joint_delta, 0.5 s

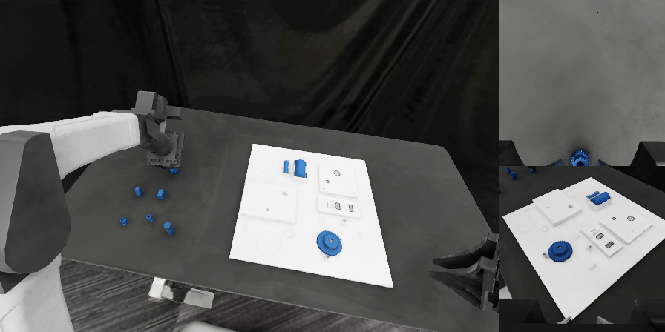R joints -38 94 67 -65 -54 -91, 287 -334 116, 48 64 -59, 79 -61 -2, 30. L joints 6 123 90 -29 0 0, 477 303 27, 48 6 -88, 11 -99 0, 40. Camera 128 34 548, 61 6 -79, 17 -98 5

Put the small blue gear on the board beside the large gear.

L500502498512500500501
